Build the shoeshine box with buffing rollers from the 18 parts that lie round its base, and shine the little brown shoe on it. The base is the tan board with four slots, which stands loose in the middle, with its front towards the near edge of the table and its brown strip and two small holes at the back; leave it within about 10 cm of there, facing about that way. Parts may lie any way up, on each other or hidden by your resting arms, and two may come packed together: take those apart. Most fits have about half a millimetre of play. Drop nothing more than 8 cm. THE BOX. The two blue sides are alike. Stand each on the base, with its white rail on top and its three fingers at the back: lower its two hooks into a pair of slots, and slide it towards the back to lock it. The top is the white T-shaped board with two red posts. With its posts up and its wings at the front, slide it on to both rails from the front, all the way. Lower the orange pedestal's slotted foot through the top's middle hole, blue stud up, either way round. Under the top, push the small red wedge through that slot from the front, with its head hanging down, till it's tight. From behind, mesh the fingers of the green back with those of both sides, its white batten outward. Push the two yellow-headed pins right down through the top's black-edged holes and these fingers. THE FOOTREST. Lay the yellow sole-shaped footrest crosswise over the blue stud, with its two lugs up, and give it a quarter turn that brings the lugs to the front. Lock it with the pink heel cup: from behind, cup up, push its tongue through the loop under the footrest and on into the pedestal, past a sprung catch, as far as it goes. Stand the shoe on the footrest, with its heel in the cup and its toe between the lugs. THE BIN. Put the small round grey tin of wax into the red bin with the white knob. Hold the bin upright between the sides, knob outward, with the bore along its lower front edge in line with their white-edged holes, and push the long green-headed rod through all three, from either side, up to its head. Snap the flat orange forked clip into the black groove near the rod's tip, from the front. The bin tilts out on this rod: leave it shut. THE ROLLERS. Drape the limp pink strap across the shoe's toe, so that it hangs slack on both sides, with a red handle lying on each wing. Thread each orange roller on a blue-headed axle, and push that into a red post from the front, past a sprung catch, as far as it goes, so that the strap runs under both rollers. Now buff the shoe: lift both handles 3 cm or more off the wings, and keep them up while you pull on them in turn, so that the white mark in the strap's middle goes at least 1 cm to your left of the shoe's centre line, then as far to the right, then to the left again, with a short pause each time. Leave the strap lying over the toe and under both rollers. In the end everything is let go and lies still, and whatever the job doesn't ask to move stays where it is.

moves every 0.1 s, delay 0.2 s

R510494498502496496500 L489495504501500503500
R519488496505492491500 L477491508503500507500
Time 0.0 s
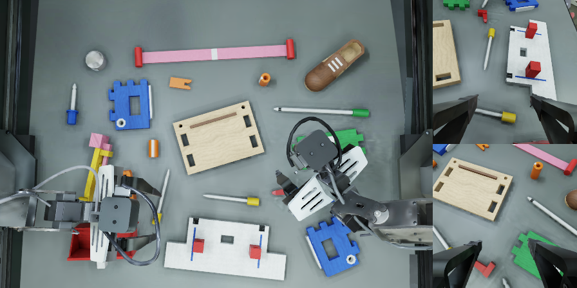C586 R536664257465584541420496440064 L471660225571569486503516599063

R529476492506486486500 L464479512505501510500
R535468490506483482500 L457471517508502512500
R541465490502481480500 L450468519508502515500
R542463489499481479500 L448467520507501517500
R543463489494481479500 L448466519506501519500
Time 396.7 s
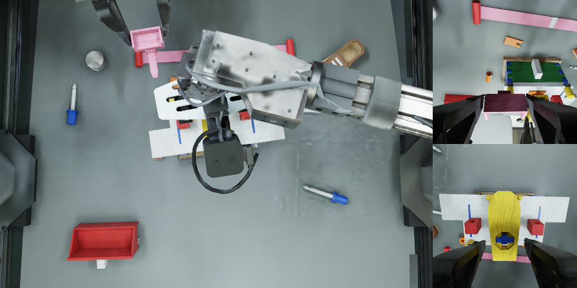C586 R495638271499600496599502515053 L478637300515584448402504478047

R520471498518472503500 L540515498
R520485495520467499500 L529516498501499498490
R519500498521466495500 L515511500
R519506500521466493500 L507505501
R518520500518469489460 L502501501
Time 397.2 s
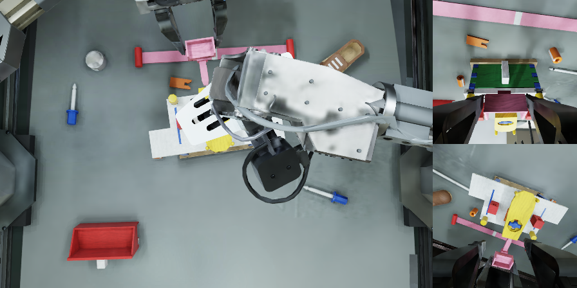C586 R503627270493599516587498549053 L494643298515585449402505480047

R518530501515472486460 L499500502
R512537501511480486460
R508538501507487489480
R503535502504493493500
R502534503502496495500 L499500502
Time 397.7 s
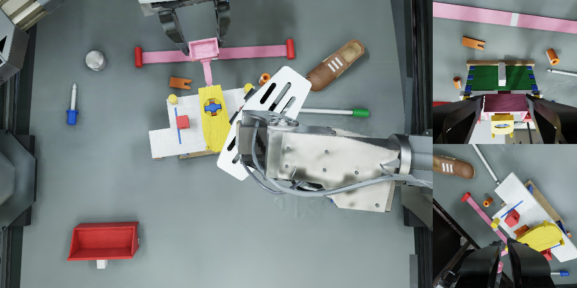C586 R512636269497594534558474577002 L495643298516585449402505479047

R501524502501498496500
R500515501501499497500
R500507502 L499499502
R500505502500500499500
R500504502
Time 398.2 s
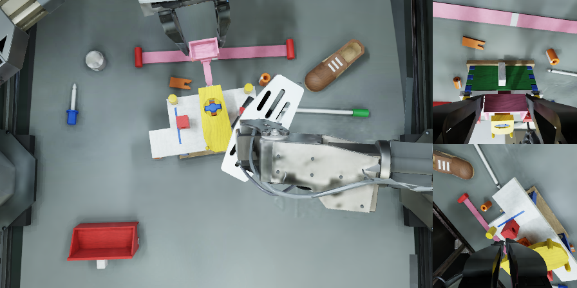C586 R513644269498593536554471579000 L495643298516585449402505479047

R500504503
R500504502
R501504503
R500504503
R501504503
R500504502
R501504503
R501504503
R500503503
R500504502
R500504502
R500503502
R501504502
R501504502
R500503502
R500504502
R500503502
R500504502
R500503502
R501503503
R501503503
R500503502
R501503503
R500503503
R502512503501500497500
R504522504501501496500
R505523501501501495500
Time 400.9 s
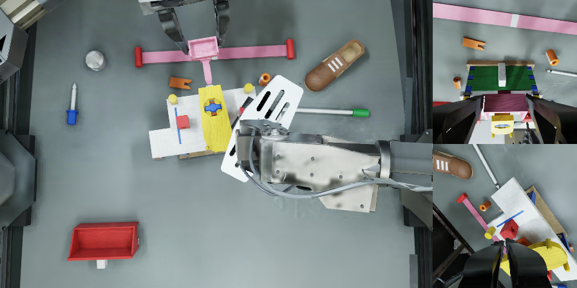C586 R512644269498594535554471579000 L495643299516585449402505479047

R506520500500501495500
R506520499499500495500
R507522499498500494500
R509524499498500493500
R510527498498500492500
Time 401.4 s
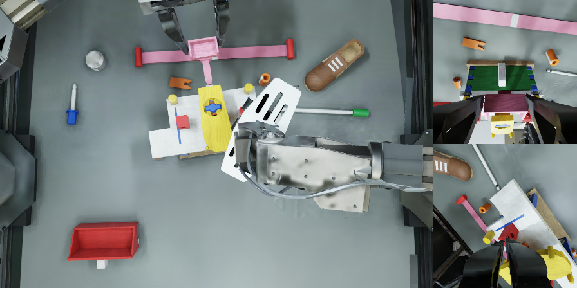C586 R513647269499593536553470579000 L495643299516585449402505479047

R510527498498500492500
R510526498498500492500
R510526498498500492500
R510526498498500493500
R509526498498500493500
R510526498498500492500
R510526498497501492500
R510526498498500492500
R510527499498500492500
R510526498497500492500
R510526498497500492500
R510526498498501492500
R510526498498501493500 L501505496500501502490
R509526498497501493500 L500510493499502503490
R509526498498501493500 L501510493499502503490
R510526498498501492500 L501509494
R510526498497501492500 L501503496500501501490
R510526498497501493500 L501498499500500500490
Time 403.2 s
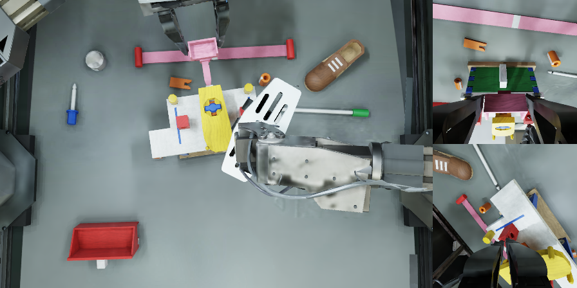C586 R513647269499593537553470579000 L494644299515585449402504479047

R510526498498501493500 L501498499
R510526498498501493500 L502498498
R510526498497501492500 L501499498
R510526498498501493500 L502499498
R510527498498501492500 L501499498
R510526498497501492500 L502499497
R510526498497501492500 L502499498
R509526498497501493500 L502499498
R510526499498501493500 L502499499
R510526498497501493500 L502499498
R510526498497501493500 L502499498
R510527498497501492500 L502499499
R510527498497501492500 L501498499
R510526498497501492500 L502499498
R510526498497501493500 L502499499
R510526498497501493500
R510526498497501492500 L502500499
R510526499498501492500 L502499499
R510526498497501493500 L502499499
R510526498497501493500 L502500499
R510526498498501492500 L502499499
R510526498498501492500 L502499499
R510526498497501493500
R510526498497501493500
R510526498498501493500
R511527498497501492500
R510526498498501492500
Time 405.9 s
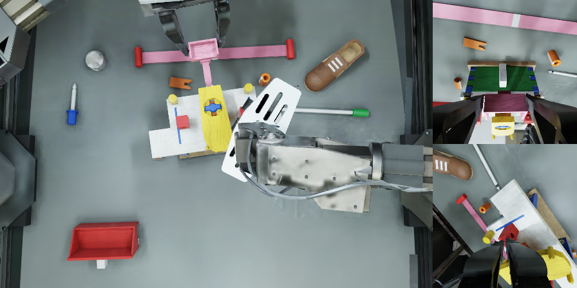C586 R513647269499593537553469579000 L495644298514585449402504479047

R510526498497501492500
R509526498497501493500
R510526498497501493500
R510526498498501493500 L501501496500501499490
R510526498497501492500 L501502494
R510526498498501492500 L501502492
R510526498497501492500 L500500492
R509526498497501493500 L498498494
R510526498497501493500 L499495494
R510527498497501492500 L499495492
R510527498498501492500 L500495489
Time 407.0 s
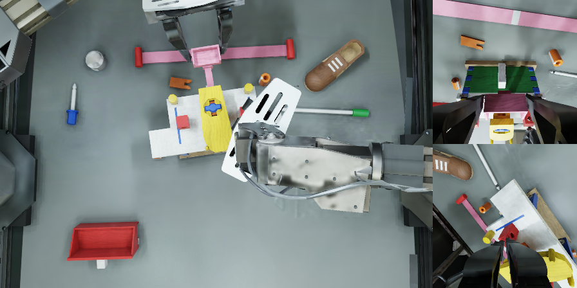C586 R513647269499593537553469579000 L496646296514585449402504479047

R510526498498501493500 L500495487
R510526498497501493500 L501495484
R510527498497501492500 L502496482
R510527498497501492500 L503495480
R510526498498501493500 L503496478499503500490
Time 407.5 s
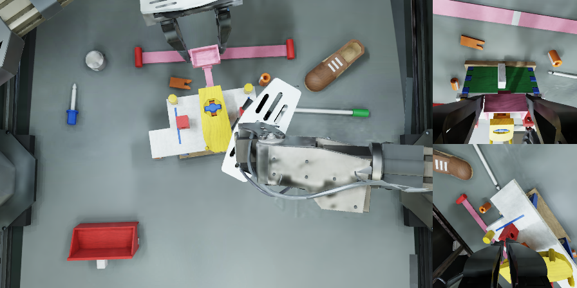C586 R513647269499593537553469579000 L495646296516585451403505477047

R510527498497501492500 L503496476499504500490
R510526498497501493500 L500500500500500500490
R510526498497501492500 L500500500
R510526498497501492500
R510526498497501492500 L500501498
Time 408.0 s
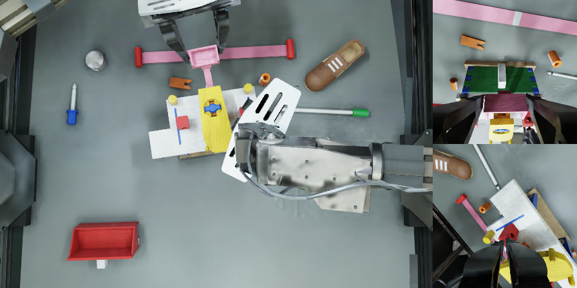C586 R513647269499593537553469579000 L495646296517586452403506476047

R510527498497501492500 L500499501
R510527498497501492500 L500498506498503501490
R510527498497501492500 L499498508498504501490
R510526498498501493500 L498500506498503501490
R510526498497501493500 L497500505
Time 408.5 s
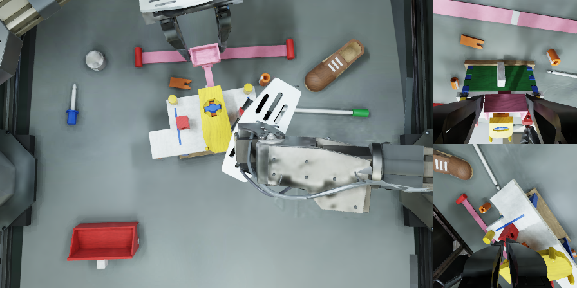C586 R513647269499593537553469579000 L495645297516585450403505478047

R510526498497501492500 L497501505
R510527498498501492500 L497502505
R510526498497501492500 L497503505
R510526498497501493500 L498502505
R510527498497501492500 L498502504
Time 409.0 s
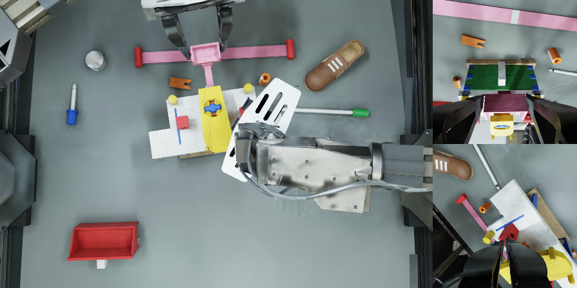C586 R513647269499593537553469579000 L495644297514585449402504480047

R510527498498501492500 L497501505
R510526498497501493500 L497501505
R510526498497501492500 L497502504
R510527498498501492500 L497502504
R510527498497501492500 L497502504
R509526498497501493500 L498502504
R510527498497501492500 L498502504
R510527498497501492500 L497502504
R510526498497501493500 L498501503
R509527498497501493500 L498501503
R510526498498501493500 L498501503
R510526498498501492500 L498501503
R510526498497501492500 L498501503
R511526498497501492500 L498501503
R510526498497501493500 L498501503
R510526498498501493500 L499501502
R510526498498501492500 L498501503
R511527499497501492500 L498501503
R510526498497501493500 L498501503
R510527498497501492500 L497497502
R510526498498501492500 L496494501501499499490
R510527498497501492500 L497494498500500498490
R510526498497501493500 L498495496
R510526497497501493500 L499492495
R510526498497501492500 L499492496
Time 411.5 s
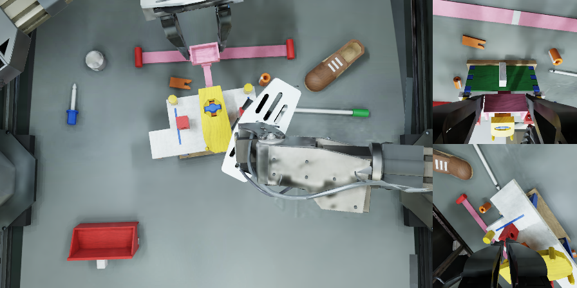C586 R513647269499593537553469579000 L495645297514585449402504480047

R510527498497501492500 L499493496
R510526498497501492500 L499495495
R510527498497501492500 L499494495
R510526498497501492500 L499494495
R510527498497501492500 L499493495
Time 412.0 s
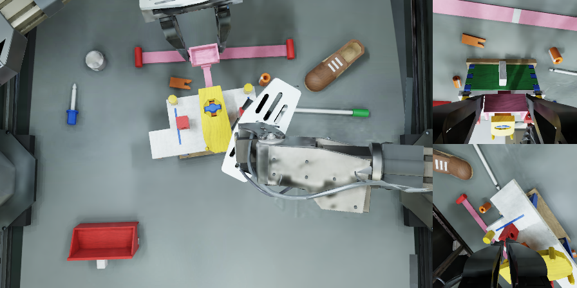C586 R513647269499593537553469579000 L495645296515584449402504479047

R510526498498501493500 L499494496
R510527498497501492500 L500497497500500500490
R510527498497501492500 L500499498
R510527498498501492500
R510526498497501492500
R510527498497501492500
R510526499498501492500
R510526498497501493500
R510526498497501493500
R510527498497501492500
R510526498497501492500
R510527498497501492500
R510526499498501492500
R510526498497501493500
R510527498497501492500
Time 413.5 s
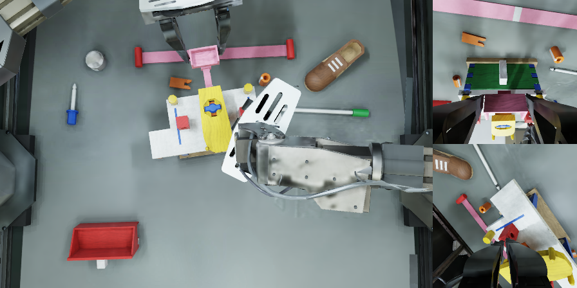C586 R513647269499593537553469579000 L495645296515584448402504479047

R510526498498501492500
R510526498497501492500
R510526498497501493500 L500499498500501501490
R510526498497501493500 L501498495
R510526498497501493500 L502498492
R510527498497501492500 L502497492
R510527498497501492500 L502497492500501500490
R510526498497501492500 L502498494
R510526498497501493500 L502498492
R510526498497501493500 L503498490
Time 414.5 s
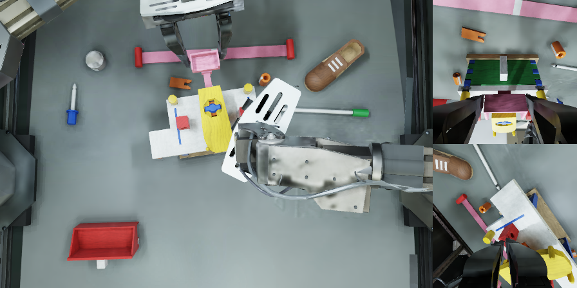C586 R513647269499593537553469579000 L495644293514585449402504480047

R510526498497501492500 L504498488
R510527498497501492500 L504498485
R510526498497501493500 L504498485
R510526498497501493500 L504498486
R510527498497501492500 L503498487
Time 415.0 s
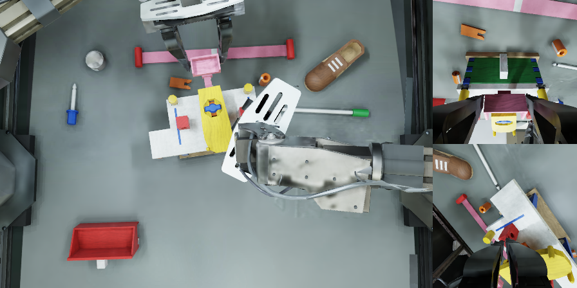C586 R513647269499593537553469579000 L495644291514585449402504480047

R510526498497501492500 L504498487
R510526498497501492500 L504498487
R510526498497501492500 L503498487
R510526498497501493500 L504498485
R510526498497501492500 L504498484
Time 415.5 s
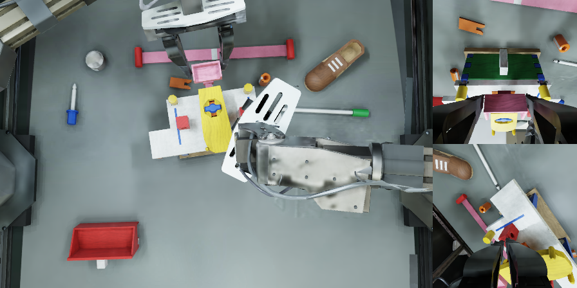C586 R513647269499593537553469579000 L496644289514585449402504479047

R510526498497501492500 L504498486
R510527498497501492500 L503499489499502501490
R510526498497501493500 L502498492
R510527498497501492500 L501499494499501500490
R510527498498501492500 L501499496
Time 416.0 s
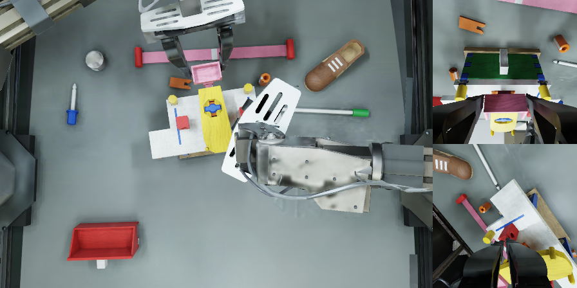C586 R513647269499593537553469579000 L496644288515585450403504478047

R510527498497501492500 L501501494
R510526498497501492500 L502502494498501500490
R510526498498501492500 L502502494
R510527498497501492500 L502502494
R510526498497501493500 L502502494
R510526498497501492500 L502502494
R510527498497501492500 L501501495
R510526498498501493500 L502501495
R510526498497501492500 L501502495
R510526498497501492500 L501502495
R510526498497501493500 L502502495
R510526498498501493500 L501502495
R511526498497501492500 L502502496
R510527498497501492500 L502501496
R510526498497502493500 L502502495
R510526498497501493500 L501501496
R510526498497501493500 L502502496
R510527498497501492500 L501502496
R510527497497501492500 L501502496
R511527498497501492500 L501506496499501501490
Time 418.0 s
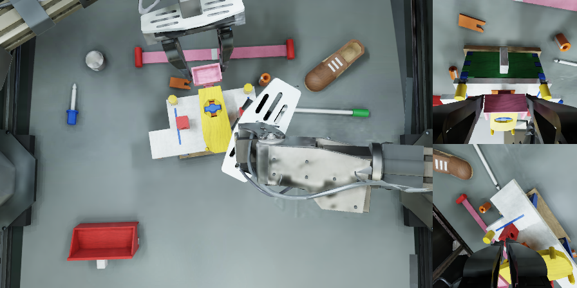C586 R513647269499593537553469579000 L496644288515585449403504478047

R510526498497501492500 L500511496
R510527498497501492500 L503510489498503502490
R510527498497501492500 L504509485498504502490
R510526498498501493500 L504507481499505502490
R510526498498501493500 L506506474498507502490
R510527498497501492500 L507507467498508502490
R511527499497501492500 L509507462497510503490
R511527499497502492500 L509506462497510503490
R510527498497502492500 L508507463498509502490
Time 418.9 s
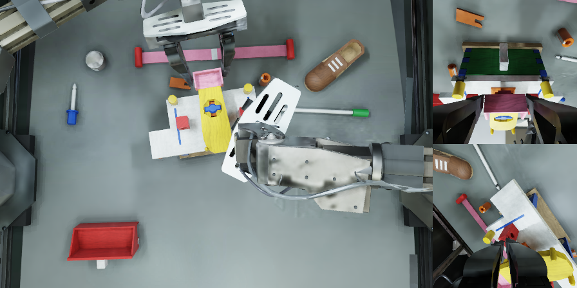C586 R513647269499593537552469579000 L496644286515584447402504479047

R511526498497501492500 L509506466498508501490
R511526499498502492500 L509506465498508502490
R511526499498502492500 L506507480499505501490
R511527499498502492500 L503509492500502501490
R511526499497502492500 L501507503501499501490
R511526499497501492500 L500506513502497500490
R511526499497502492500 L499503510502498500490
R511527498497502492500 L500501507
R511526498497501492500 L501501506
R511527499497502492500 L500501507
R511527498498501492500 L500501507
R511526498498501492500 L500501508
R511526498498501492500 L500501507
R511526499497502492500 L500501506
R511526498497501492500 L500500507
R511526498498501492500 L500501507
R511526498498501492500 L500501507
R511526499497502492500 L500501507
R511526498497501492500 L500501507
R511526498498501492500 L500501507
R511526498498501492500 L500501506
R511527498497501492500 L500501507
R511526498497501492500 L499502506
R511527498498501492500 L500500507
R511526499498502492500 L500501506
R510526498497501492500 L500501506
R511527499497502492500 L500501506
R511527498497501492500 L500501506
R511527499498502492500 L500500507
R511527498498501492500 L500500506
R511526499497502492500 L500500506
R511527499497502492500 L499501506
R511527498498501492500 L500500506
R511527498497502492500 L499502506
R510527497497502492500 L499502505501499500490
R510527497497502492500 L498502505
R511527497497502492500 L498502505
R504500498499500496500 L499502505501499500514
R498473497500499500500 L499502505501499500512
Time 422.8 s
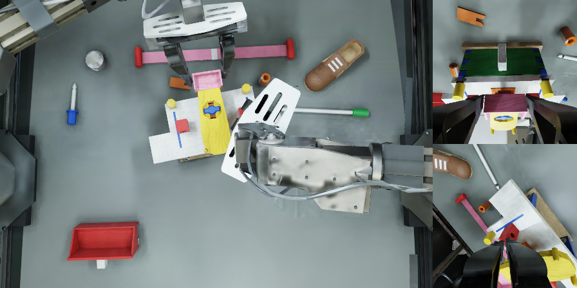C586 R512647269498593537552470580000 L496644285513584447402503480047

R510469505501509502500 L498502505501499501510
R520467514502519505500 L498502505
R530480520503530509540 L496494512
R537492526503538511540 L495486519
R538502525504541511540 L494475526
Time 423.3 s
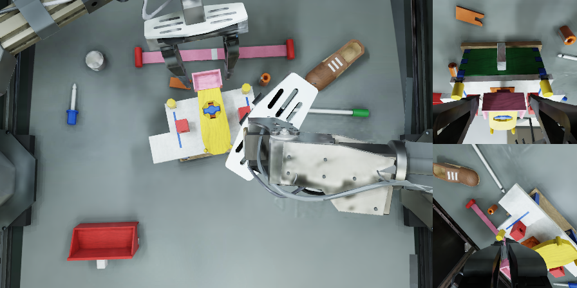C586 R517639271501593537564471571006 L497644285514584447402503480058

R536506524504541511526 L491470533
R534508521505540511513 L474484534505506500500
R533509521505540511500 L458500532510516499500
R532511521506540511500 L446518529513526499500
R532512521506540511500 L440525525515531500500
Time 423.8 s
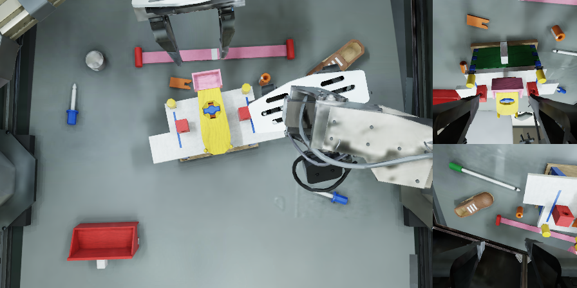C586 R530639281509591540598484515056 L492635292510585448401505489058

R533519521506541508500 L438531524513535502500
R534525522506541506500 L436533524511537504500
R537535523506541501500 L437532523507539505500
R538544523506540497500 L438531523505539507500
R536551521504533494500 L440530522502539508500
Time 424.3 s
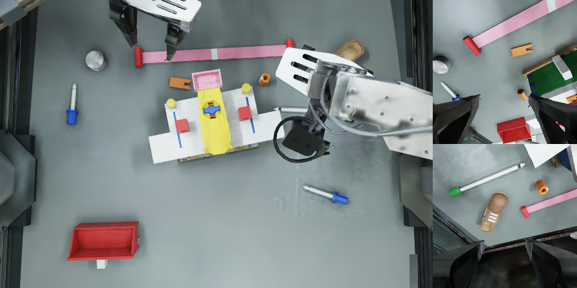C586 R543645292521590539587501451056 L469647298486592463411504545058

R533554519503526493500 L442529521499539509500
R524546514501515495500 L445533518497534510500
R517539510500507497500 L447539515495530511500
R509524505 L460536510497518508500
R506514502 L471533506498508505500
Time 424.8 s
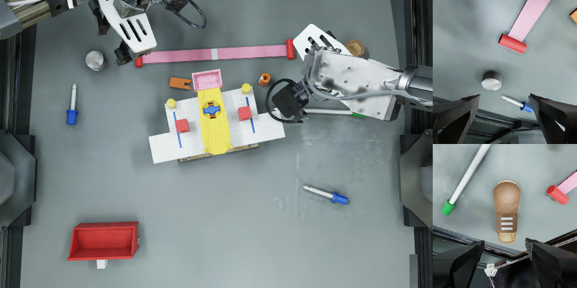C586 R556663302540586532560502420056 L446661304459588478453500588058

R502504501 L481523504499502504500
R500500501500500499500 L485513505500500503500
L492505503
L497501501500499500500
L497500501
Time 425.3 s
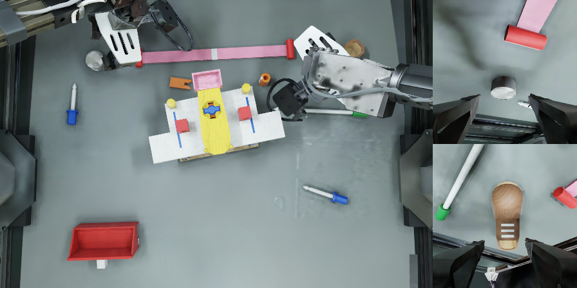C586 R557667302541586531559501420056 L439669305453586481465501593058

L495500503
L494500505
L494500504
L494500504
L495500505
L494500504
L494501504
L495500505
L494500505
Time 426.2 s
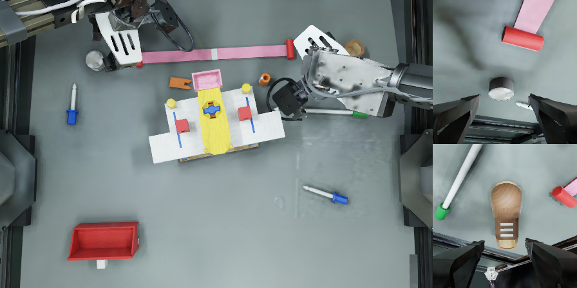C586 R557667303541586532559502420056 L440669304454586480464502593058

L495500505
L494501504
L494500504
L495500504
L494500505
L495500505
L494501504
L495500504
L494500505
L494500504
L495500504
L494500504
L494500505
L494500505
L494500505
R505509502 L495500505
R510517506 L494500504
R514523508500501501500 L494500505
R515524509 L494500505
R513521507 L494501505
R511518504 L495500505
R508512501 L494500504
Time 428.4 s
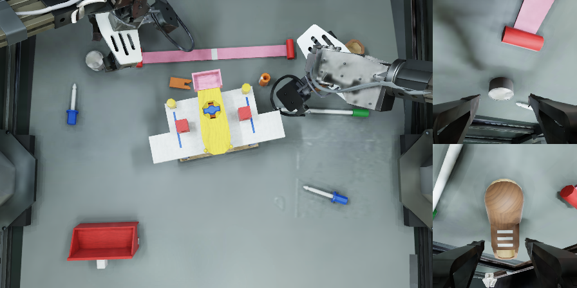C586 R560674306540586532559502420056 L440669304454586480464502593058

R506507500 L494500504
R502502499 L494500504
R500500500 L494500504
R500500499500500500460 L494500505
R500500499500500500460 L495500505
